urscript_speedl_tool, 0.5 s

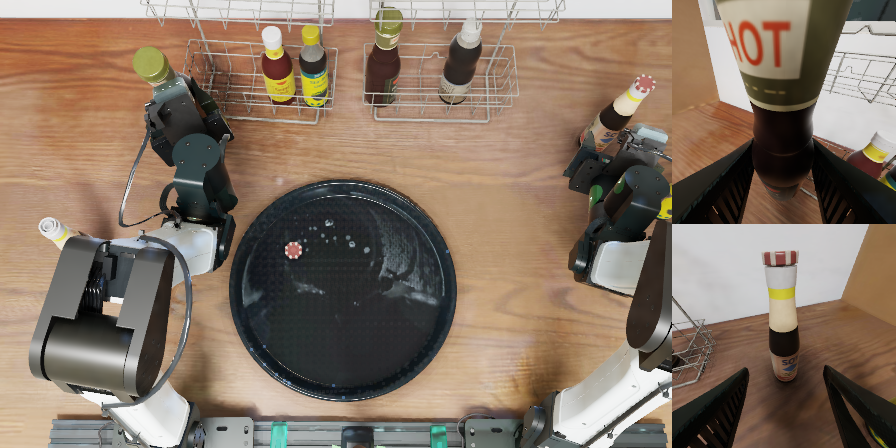R 431 789 411, 31 29 91, 95 0 -32, 76. L -232 698 448, -38 6 92, 92 -12 39, 53. Camera 896, 0 94 34, 100 0 0

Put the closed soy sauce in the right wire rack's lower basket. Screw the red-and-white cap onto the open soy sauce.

speedl(in_tool([-0.001, -0.003, 0.056, -0.01, 0.00, 0.00]), a=5) # right
rq_move(43) # right
speedl(in_tool([0.007, 0.018, 0.053, -0.03, 0.19, -0.10]), a=5) # left
rq_move(222) # left
